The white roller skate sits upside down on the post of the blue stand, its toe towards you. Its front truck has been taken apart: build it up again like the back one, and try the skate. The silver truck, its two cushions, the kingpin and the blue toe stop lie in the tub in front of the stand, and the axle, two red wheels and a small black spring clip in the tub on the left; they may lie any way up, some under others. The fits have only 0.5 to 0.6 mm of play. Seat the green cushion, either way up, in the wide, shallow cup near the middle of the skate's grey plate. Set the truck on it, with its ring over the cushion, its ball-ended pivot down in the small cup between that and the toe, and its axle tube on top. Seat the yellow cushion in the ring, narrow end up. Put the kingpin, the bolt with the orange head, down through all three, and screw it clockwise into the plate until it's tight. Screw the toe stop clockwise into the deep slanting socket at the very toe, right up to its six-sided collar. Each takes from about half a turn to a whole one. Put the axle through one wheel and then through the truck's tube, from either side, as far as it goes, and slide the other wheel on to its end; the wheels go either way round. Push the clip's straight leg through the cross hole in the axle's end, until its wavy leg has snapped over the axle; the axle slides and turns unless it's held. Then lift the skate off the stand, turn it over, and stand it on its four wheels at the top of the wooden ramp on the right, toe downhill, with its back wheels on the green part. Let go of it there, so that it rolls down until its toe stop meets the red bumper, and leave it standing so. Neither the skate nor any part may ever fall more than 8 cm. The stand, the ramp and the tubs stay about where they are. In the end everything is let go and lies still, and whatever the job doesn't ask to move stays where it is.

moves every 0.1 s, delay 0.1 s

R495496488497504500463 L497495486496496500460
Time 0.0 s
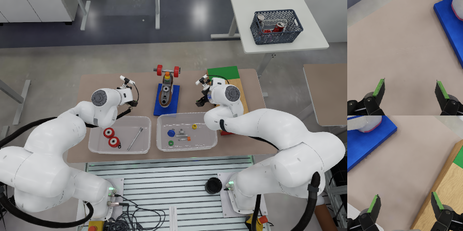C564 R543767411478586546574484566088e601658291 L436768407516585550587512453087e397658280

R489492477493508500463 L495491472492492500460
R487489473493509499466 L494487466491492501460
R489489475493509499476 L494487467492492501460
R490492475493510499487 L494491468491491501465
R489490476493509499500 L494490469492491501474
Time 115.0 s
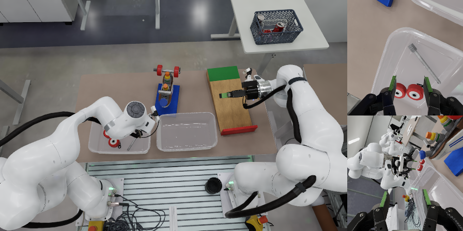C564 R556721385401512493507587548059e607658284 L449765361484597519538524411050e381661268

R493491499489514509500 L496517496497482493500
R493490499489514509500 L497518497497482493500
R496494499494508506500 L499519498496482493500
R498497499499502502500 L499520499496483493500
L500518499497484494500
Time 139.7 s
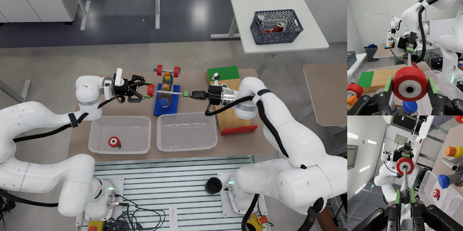C564 R513718385401499511504593538017e604660277 L476717389599500490490513401062e333695308

L503501499
L505501499
L507501499
L508500499
L508500499
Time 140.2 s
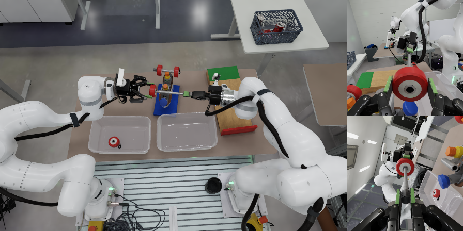C564 R513718385401499511504593538017e604660277 L478717388599500490490513401062e334695310

L506500500e500503506
L506500500e500504506
L507500500
L506500499
L506500499
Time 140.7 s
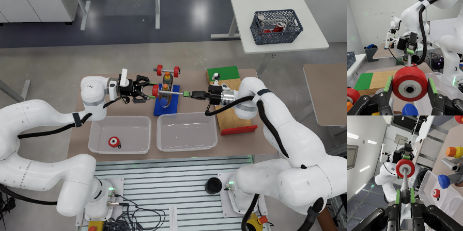C564 R513718385401499511504593538017e604660277 L482717388599500490490513401062e335696313

L506500500
L507500499
L507500500
L506500500
L506500500
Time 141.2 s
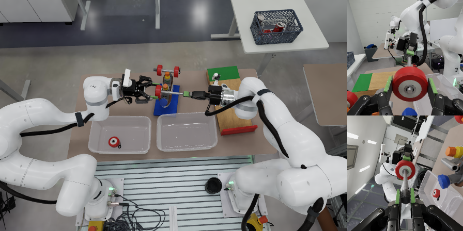C564 R513718385401499511504593538017e604660277 L485717388599501490490513401062e336696315

L507500499
L507500500
L506500500
L506500500
L507500499
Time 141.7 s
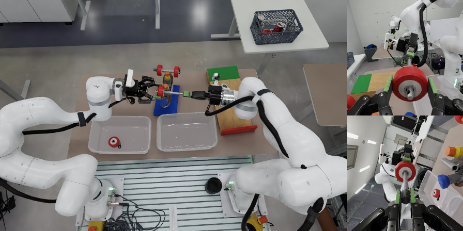C564 R513718385401499511504593538017e604660277 L488717387599501490490513401062e337696317

L506500500
L507500500
L506500500
L506500500
L506500500
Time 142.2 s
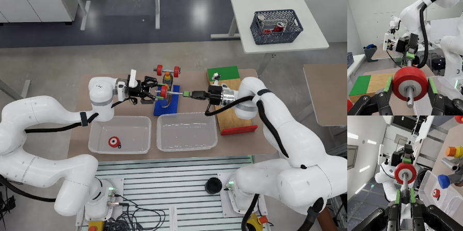C564 R513718385401499511504593538017e604660277 L492717387599501490490513401062e338696320

L507500500
L507500499
L504500500e500505505
Le498505503
hold
